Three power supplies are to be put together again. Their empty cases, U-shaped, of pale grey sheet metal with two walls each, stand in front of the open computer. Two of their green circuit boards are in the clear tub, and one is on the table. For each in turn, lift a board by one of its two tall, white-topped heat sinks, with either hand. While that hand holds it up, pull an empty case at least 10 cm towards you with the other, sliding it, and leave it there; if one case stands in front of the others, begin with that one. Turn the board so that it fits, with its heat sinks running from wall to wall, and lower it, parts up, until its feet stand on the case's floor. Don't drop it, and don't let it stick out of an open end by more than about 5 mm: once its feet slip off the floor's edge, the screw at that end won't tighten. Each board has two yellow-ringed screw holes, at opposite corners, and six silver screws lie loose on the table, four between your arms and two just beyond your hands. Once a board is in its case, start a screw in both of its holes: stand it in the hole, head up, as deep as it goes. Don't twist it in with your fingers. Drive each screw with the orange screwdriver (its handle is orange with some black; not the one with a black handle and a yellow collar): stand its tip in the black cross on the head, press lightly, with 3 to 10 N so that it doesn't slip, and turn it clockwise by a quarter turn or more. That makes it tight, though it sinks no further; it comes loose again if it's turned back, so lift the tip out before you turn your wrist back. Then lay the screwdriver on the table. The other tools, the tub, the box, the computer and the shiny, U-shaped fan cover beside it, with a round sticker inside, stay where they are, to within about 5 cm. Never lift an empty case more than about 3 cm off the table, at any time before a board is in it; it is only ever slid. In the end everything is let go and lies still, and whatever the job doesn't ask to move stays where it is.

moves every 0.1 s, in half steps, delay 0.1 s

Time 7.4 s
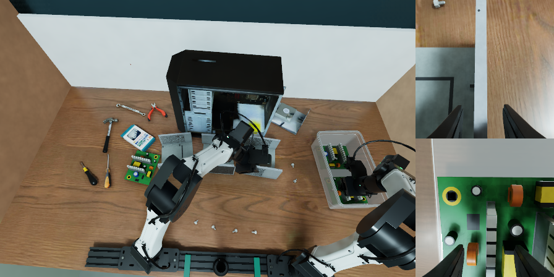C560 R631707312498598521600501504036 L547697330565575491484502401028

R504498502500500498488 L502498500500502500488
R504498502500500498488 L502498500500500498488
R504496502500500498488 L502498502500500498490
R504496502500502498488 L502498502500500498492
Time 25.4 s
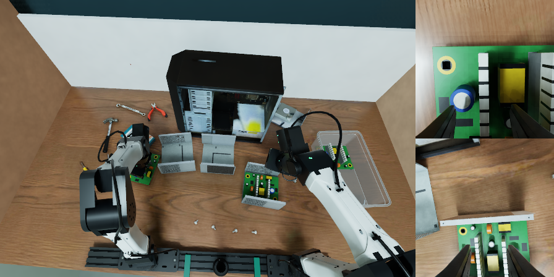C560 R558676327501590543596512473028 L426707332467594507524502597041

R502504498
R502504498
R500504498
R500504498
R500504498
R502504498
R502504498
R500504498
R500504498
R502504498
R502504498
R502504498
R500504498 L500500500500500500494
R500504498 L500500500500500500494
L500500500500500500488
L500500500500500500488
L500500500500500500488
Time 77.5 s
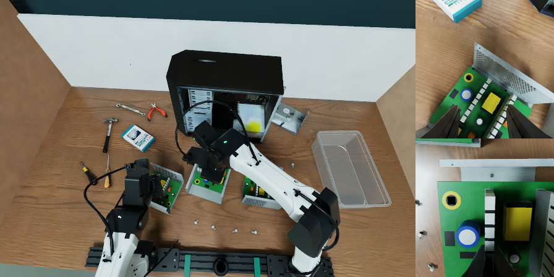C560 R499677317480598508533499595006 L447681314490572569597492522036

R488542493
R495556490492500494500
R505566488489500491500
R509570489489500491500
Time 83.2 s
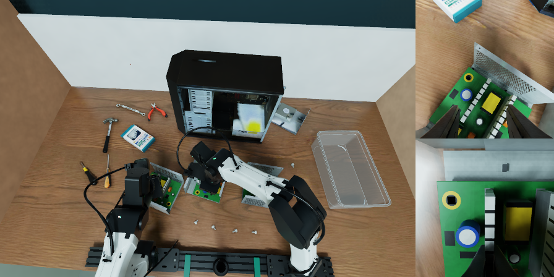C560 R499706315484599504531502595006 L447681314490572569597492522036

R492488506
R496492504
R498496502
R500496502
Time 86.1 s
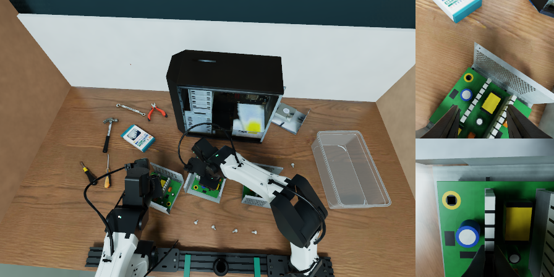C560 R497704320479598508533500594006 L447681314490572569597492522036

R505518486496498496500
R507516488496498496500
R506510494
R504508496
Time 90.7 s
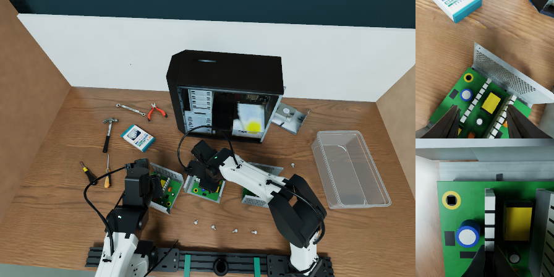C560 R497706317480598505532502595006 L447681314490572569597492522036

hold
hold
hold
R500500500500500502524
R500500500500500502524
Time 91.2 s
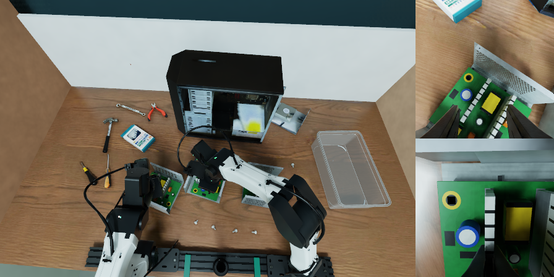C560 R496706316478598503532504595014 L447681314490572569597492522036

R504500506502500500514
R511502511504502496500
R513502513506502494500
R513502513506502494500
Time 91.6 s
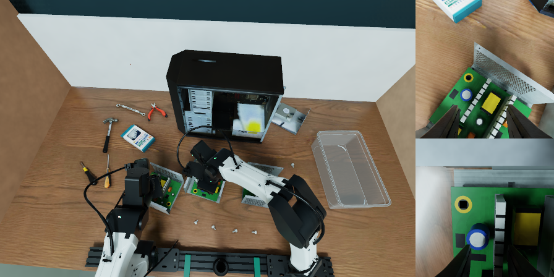C560 R495706316476597502531506595028 L447681314490572569597492522036

R513502511506502494500
R511502509504502496500
R499458516508500504500 L513504487498504500500
R487416523513498509500 L527508476496510498500
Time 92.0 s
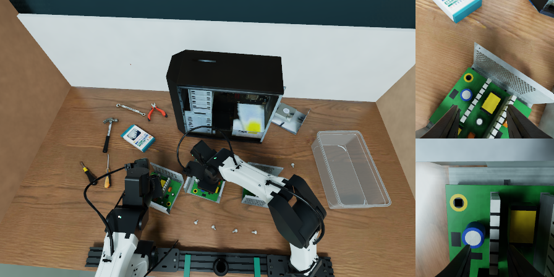C560 R496706316478597504531504595028 L448681314491572568597492522036

R491388513511492513500 L547514453494520498500
R502376500507484516500 L556516439494528498500
R542388457497468522500 L574528425490542501500
R567406420490452529500 L581542419486552505500
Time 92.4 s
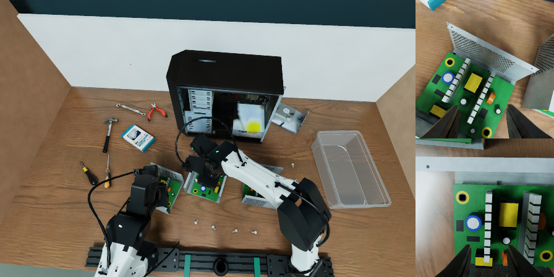C560 R497692317475597504527503596028 L458681305504574567600491503036

R584434393488444537500 L588562425481558509500
R583458381491438543500 L588566437481556513500
R573492377495442546500 L580578437481554517500
R565514376499446548500 L574588435481554521500
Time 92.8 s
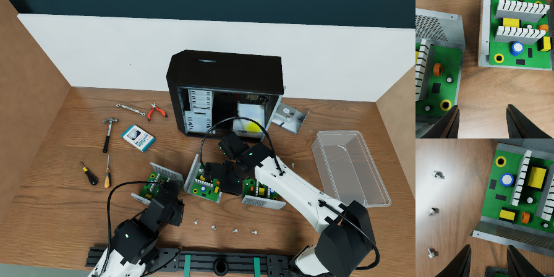C560 R514684302460591492503510599028 L476688293525580554594494465036

R563532380503456548500 L556586439487546519500
R563542386505464548500 L545582443493542516500
R568548400509480546500 L522576459497526512500
R571550410511494545500 L506572472497516512500
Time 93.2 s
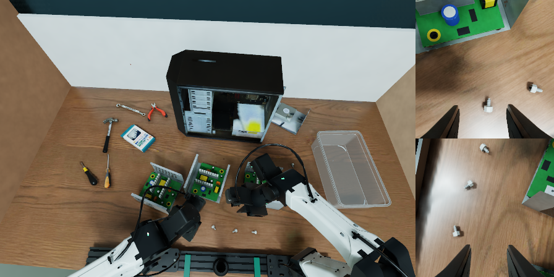C560 R527693287444582489489506599028 L488699284535584542580496440036

R564552424510508539500 L491564485497506512500
R554554435510518533500 L483556489497502512500
R537552446506518526500 L480540493499500510500
R523550453503516520500 L482528493498498508500
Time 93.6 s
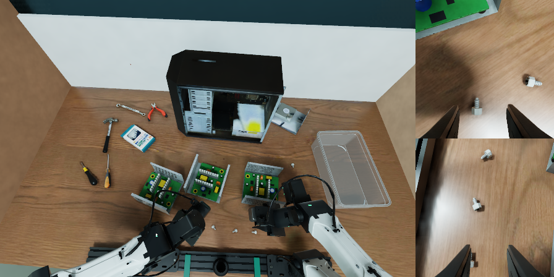C560 R540703278433574501502500600028 L489705282534585539578497438036

R508540465501510516500 L484522495500498506500
R500532472499506512500 L484520497500498506500
R495516478499500510500 L484520497500498508500
R491508479497498510500 L484520497500498508500
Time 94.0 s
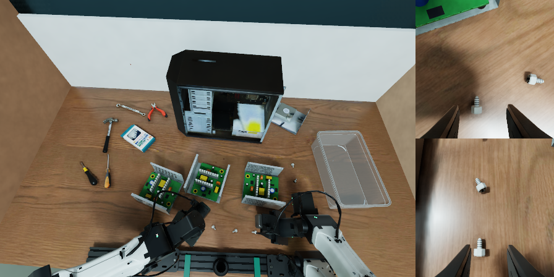C560 R543708276432573507508498600028 L489706282534586539578498438036

R489504481497498510500 L486516499500498506500
R491504481496498508500 L490510501
R491504479496498508500 L496504500
R491504479496498508500
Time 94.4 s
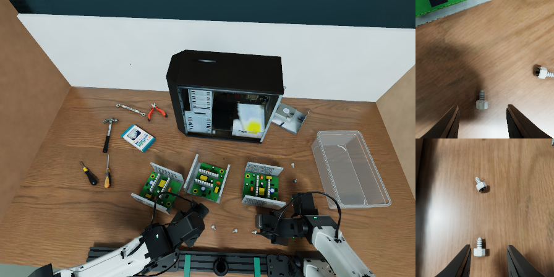C560 R542709275431572506507499600028 L487708282531586539578500438036

R491502485498498508500
R494498494
R496498498
hold
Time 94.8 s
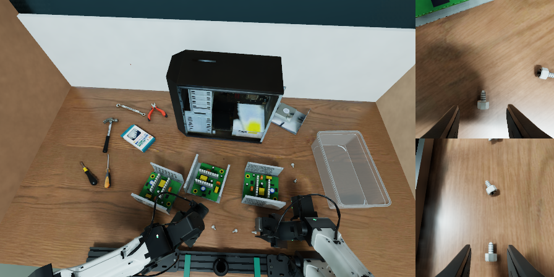C560 R541709273428570505507500600028 L487708282531586540579500438036

hold
hold
hold
R504514502500500498505 L502514500498504498500
R506528504500498498505 L504528500494506496500
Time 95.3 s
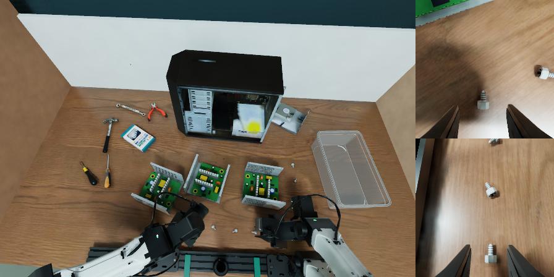C560 R541709274428569506507498600031 L488708282532586540579499438036

R506536500 L502538494494508500500
R504538494494498498500 L501538490494508502500
R502530492 L501530490496508502500
R502524494 L500524492498506504500
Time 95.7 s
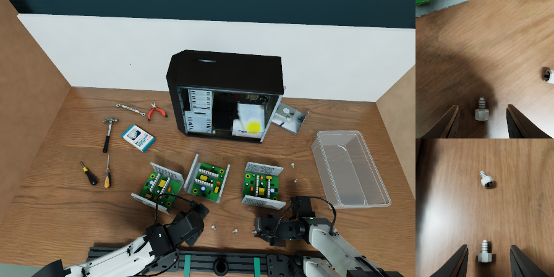C560 R542714275428569506506498600033 L488714282533586539578498438036

R502514494 L500514496500506504500
R502508494 L498506500502504504500
R502504496
R502504496
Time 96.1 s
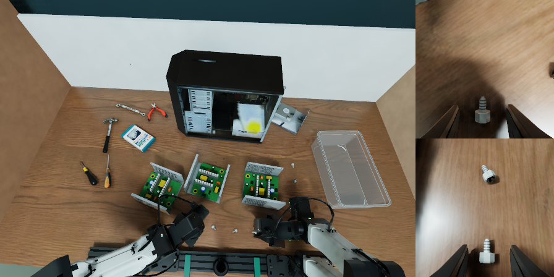C560 R542716274428569505506499600033 L487716282532587538578499438036

R502504498
R502504498
R502504498
hold
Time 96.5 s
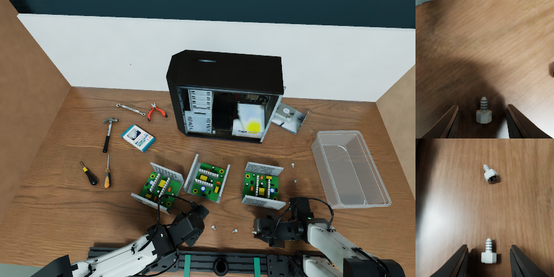C560 R542716274428569504506500600033 L487715282532586539578499437036

hold
hold
R502502500500500498495 L500498500500500500495
R502502500500500498495 L500498500500500498495
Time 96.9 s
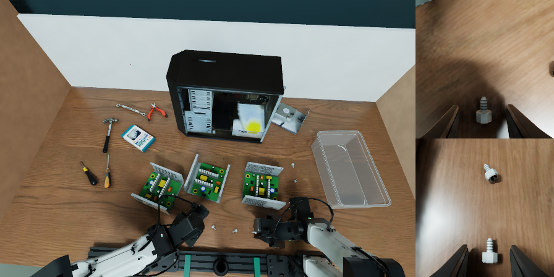C560 R542716274428569504506500600032 L487715282532586539577500436035

R502502500500500498493 L500498500500500498493
R502500500500500500493 L500500500500500500493
R502500500500500500493 L500500498500500500493
R500500500500500500493 L500500500500500500493
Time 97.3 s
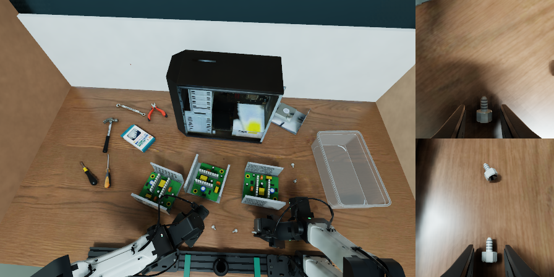C560 R542716274428569505506500600022 L487716282532587539577500436025

R500500500500500498493 L500500500500498500493
R500502500500500498493 L500500500500498500493
R502500502500502498493 L500500500500498500493
R502500502500502500495 L500500500500498498493
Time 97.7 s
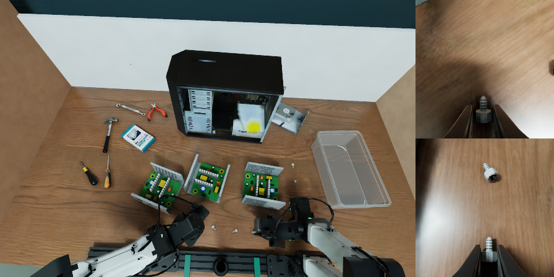C560 R542716274428569504506500600011 L487716282532586539577500436014

R502500502500502500495 L500500500500498498495
R500500500500500500495 L500500500498498500495
R500500500500500500495 L498502500498498500495
R500500500500500500506 L500500500500500500495
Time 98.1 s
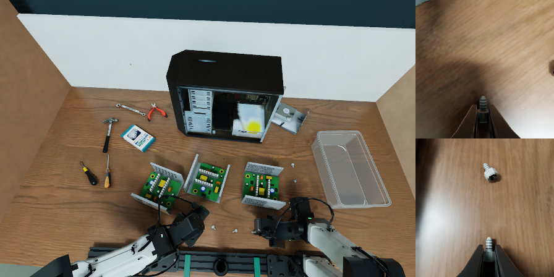C560 R542716274428569505506500600010 L487716282532586539577500436010

L502498500500500498506
hold
hold
hold
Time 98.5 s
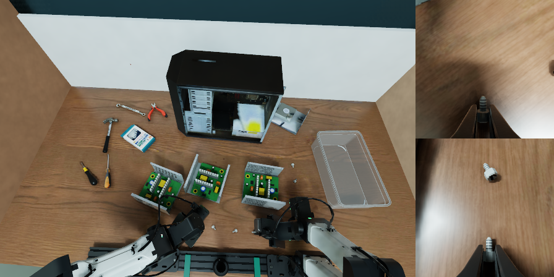C560 R542716274428569505506500600010 L487716282532586539577500436010

R505482516508498494500 L512468507502498492500
R508464534515494487500 L527434516503494482500
R511444543521486477500 L524412527497480478500
R509430546522474471500 L520400537488468473500
R511422545521458457500 L493406554476444475500
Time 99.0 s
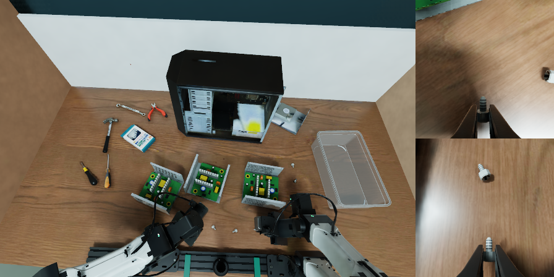C560 R544710276436577503500496600010 L487707284532586540583495444010

R513416551525446442500 L476414568469428478500
R514404571536436432500 L467418580464416474500
R517398583544432425500 L463422582464410468500
R520404605549434421500 L457430579464404462500
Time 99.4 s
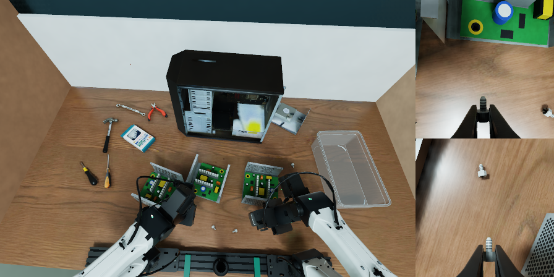C560 R544694284463593497466490593010 L478696296520591535598482490010

R521412619553438419500 L452438577465402456500
R518440637553448421500 L448448571465400452500
R513460649552456423500 L444456567463398448500
R507504646544466429500 L444460567465396444500
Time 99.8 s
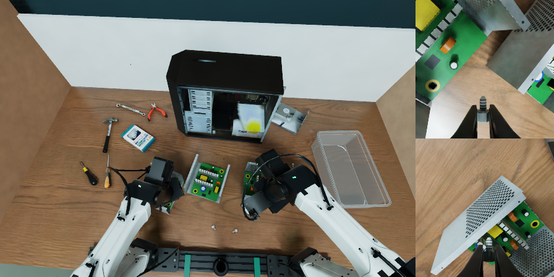C560 R544683303499599515436488576010 L466691306519595525581470550010

R498532642538470434500 L442464572466396440500
R497554618527478444500 L442472572466396436500
R494560603521482453500 L440476576466396434500
R490560571514486467500 L444486577464402430500
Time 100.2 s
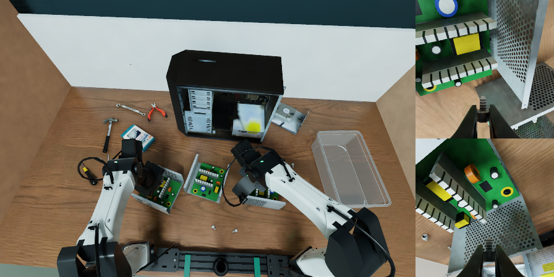C560 R543694323523592532426496567010 L453690316532593520529470591010

R487562543509488477500 L449494579464406428500
R487550519503490486500 L460514568466422434500
R492548500499492488500 L469526558470434442500
R498534492497492490500 L480538541481456457500
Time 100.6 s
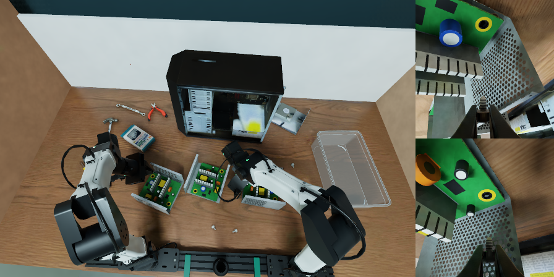C560 R541702329528588537424498564010 L444695325551584518479492597010

R498522494498494492500 L488546531490472471500
R498512496498494494500 L491536521499484482500
R496510496498494494500 L496534504499490486500
R496512496498494494500 L500520498499494488500
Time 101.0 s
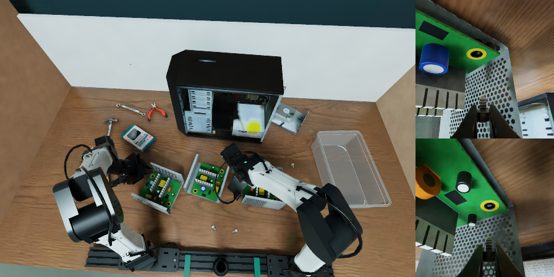C560 R541703328529588537423498564010 L442703328556580522467497595010

R496512496498494494500 L502512498497496490500
R498510496498496496500 L502504502500498492500
R500506498 L502502502500498494500
R500502500 L502502502500498494500
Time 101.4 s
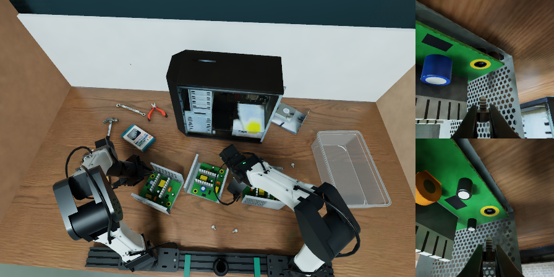C560 R541705328530588537422501562010 L442704328557579521467499594010

L500502502500498494500
L500502502500498494500
hold
L500498502
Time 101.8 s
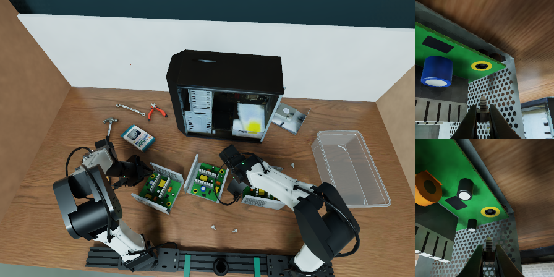C560 R541705328530588537422501562010 L442704328559578521466500594010

L500498502
L498498502
hold
R500508500 L496508500
R500518500 L496516498502498500500
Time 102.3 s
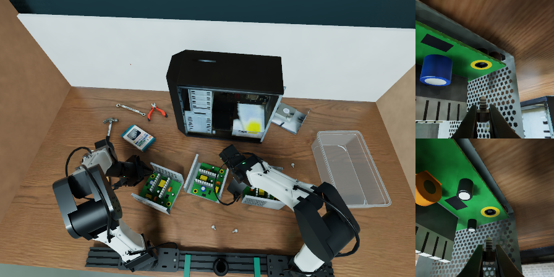C560 R541705328530588537422500562010 L442704328559578522466500594010

R502522496 L498522496
R502524494 L503526490
R502518496 L505524490
R500514498 L505520490
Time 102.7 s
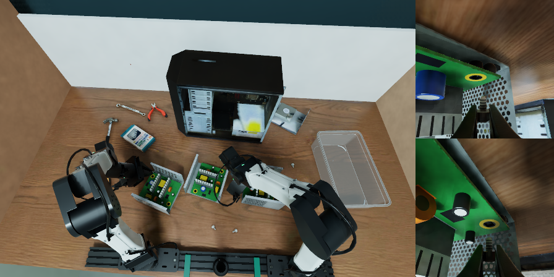C560 R540709328530588537422500562010 L441707328559577524465498594010

R502508498 L504514492
R502504498 L504510492
L504506492
L504506492
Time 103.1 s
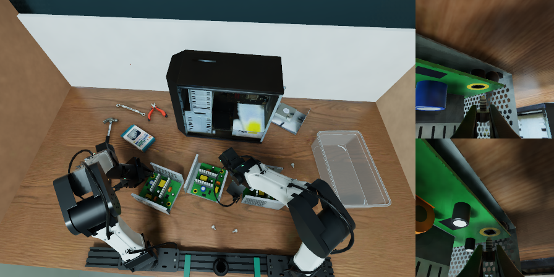C560 R541710328530588537422501562010 L441708328559577523465499594010

L504506492
L502504496
hold
hold
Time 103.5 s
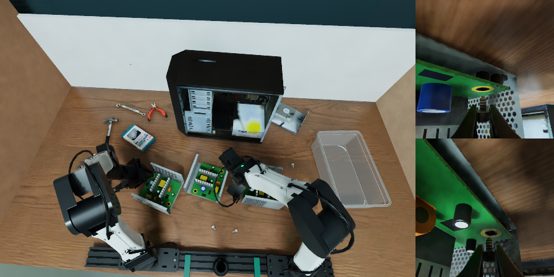C560 R541710328530588537422501562010 L442709327559577523465500594010

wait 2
R498504502 L498506498
R498510502 L498510496500498502500
R500514502 L498514496
R502516498 L498514496
R502512498 L498510498
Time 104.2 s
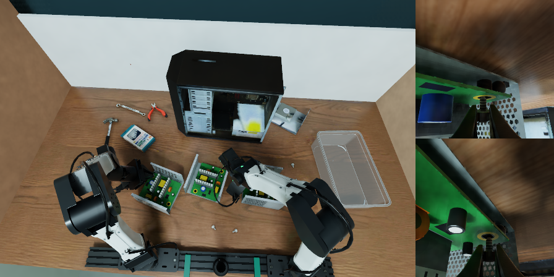C560 R540711328530588537422500562010 L441711327559577524464499593010

R502506498 L498506498
hold
hold
R500504500 L498502498498500500514
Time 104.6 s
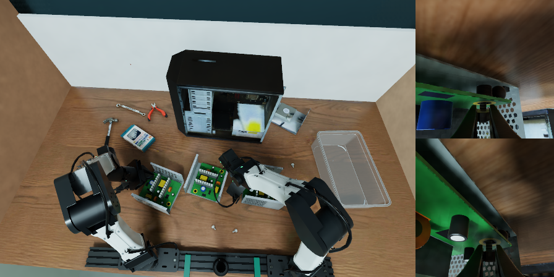C560 R541712328530588537422501562010 L441711327559577524464499593010

R500506500 L498502498498500500507
R500506500
R500504498
hold
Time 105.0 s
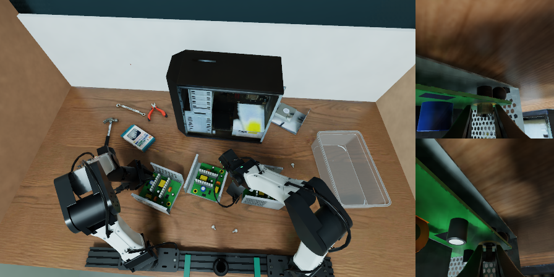C560 R541712328530588537422501562010 L441712327559577523464499593018

hold
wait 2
R500502500500500498514
R500502500500500498506
hold
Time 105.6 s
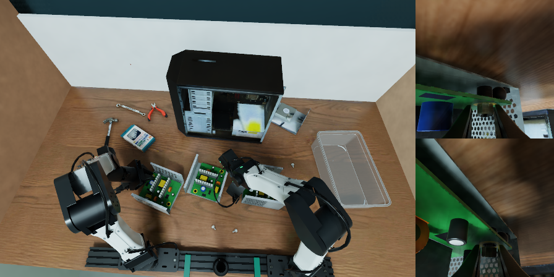C560 R541712328531588537422501562019 L441712327559577523464499593018

hold
hold
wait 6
R491464513504500506500
R482426527511500511500
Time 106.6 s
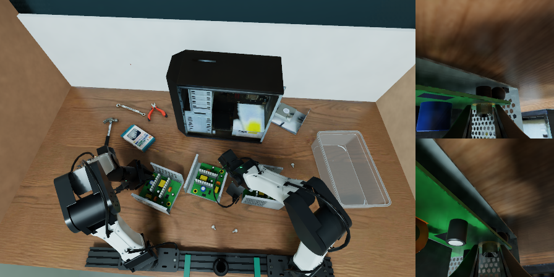C560 R541712328531587537422502562016 L441712327559577524464499593018

R482416527513508519500 L493464516508500506500
R483412525516518527500 L484432533515500509500
R493410510514528529500 L494422526515502509500
R496408506514538533500 L507420518515504509500
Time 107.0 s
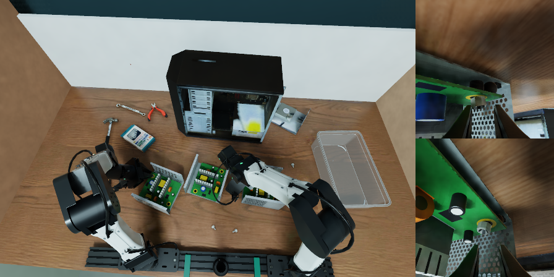C560 R540705327530589534425500566016 L439707329556579524464497593018

R500396498514554539500 L518430499508506508500
R505386490515570543500 L521436491506506506500
R517372483517594549500 L533420480506508506500
R525364480517612551500 L542404473506510506500
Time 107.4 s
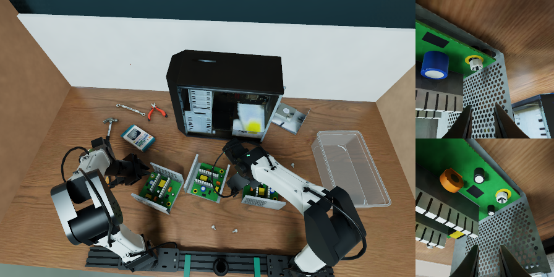C560 R544694322529593522449496586016 L441699326554581522466497594018

R546388497515628545500 L564384458509518510500
R561418518512636537500 L577374447511522509500
R581456543510636529500 L599400418504532508500
R592488561508634526500 L612432397500538506500
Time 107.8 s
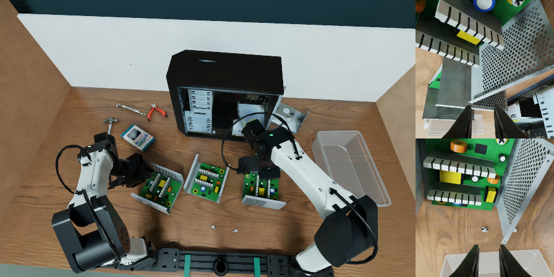C560 R557680323526596505515491599016 L452682316553584514479497598018

R594516569507632522500 L620460391500550504500
R592526569507632520500 L623476384498556504500
R586540567505630516500 L619492387498566502500
R584552565505628512500 L618500389498570502500
